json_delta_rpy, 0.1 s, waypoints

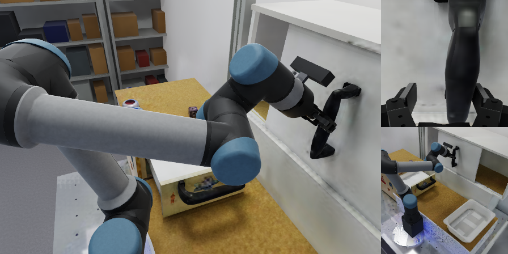R 527 9 431, 79 0 -61, -1 -100 0, 58. Camera 40 -358 768, 30 77 -57, 93 -37 0

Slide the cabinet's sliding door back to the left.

{"arm": {"position": {"x": -0.1, "y": 31.4, "z": -3.1}, "rotation": {"roll": 0.2, "pitch": 0.9, "yaw": 0.4}}}
